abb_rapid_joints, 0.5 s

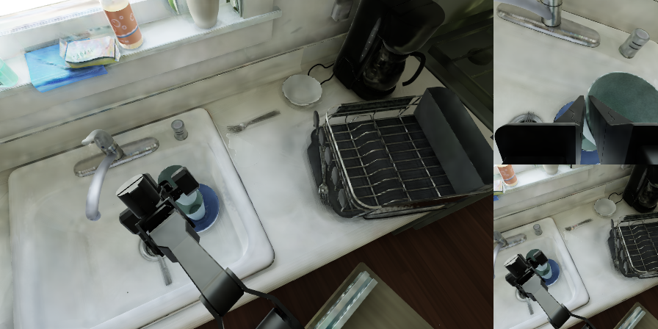R joints 2 108 68 -3 15 -3, 503 -24 99, 73 -22 -65, -11 -97 21, 3. Camera 150 -1 750, 34 -32 -88, -68 -73 0
MoveAbsJ [2.3,108.1,68.5,-2.7,14.8,-3.2], vmax, fine, tool0;
g_MoveTo 2.7;

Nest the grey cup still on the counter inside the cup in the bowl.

MoveAbsJ [1.5,120.1,61.8,16.0,14.0,-3.9], vmax, fine, tool0;
g_MoveTo 0.0;
